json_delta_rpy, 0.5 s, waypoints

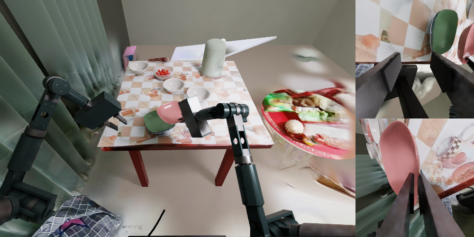R 616 -23 106, 56 38 -74, -63 -38 -68, 5. L 591 246 106, 18 -48 -86, 25 -83 51, 43. Base. Camera 106 1 655, 69 -1 -73, -1 -100 0

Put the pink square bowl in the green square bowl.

{"right": {"position": {"x": -0.6, "y": 77.7, "z": -16.6}, "rotation": {"roll": -1.5, "pitch": 0.6, "yaw": -6.8}, "grip": 0.00}, "left": {"position": {"x": -0.2, "y": 0.4, "z": -0.2}, "rotation": {"roll": 0.0, "pitch": 0.1, "yaw": 0.1}, "grip": 0.55}, "base": {"forward": 0.0, "left": 0.0, "turn_left": 0.1}}
